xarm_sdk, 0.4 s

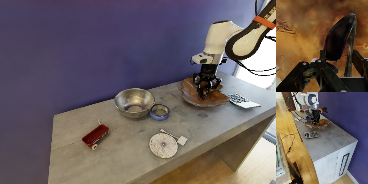R 512 143 47, -2 0 -100, -93 -37 2, 52. Camera 153 773 446, 73 -43 -54, -51 -86 -1
arm.set_servo_cartesian([511.9, 143.3, 46.8, 178.7, 0.3, -68.6])
arm.set_gripper_position(496)

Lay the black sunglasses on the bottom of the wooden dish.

arm.set_servo_cartesian([519.6, 140.6, 30.5, 179.7, -0.2, -67.7])
arm.set_gripper_position(106)
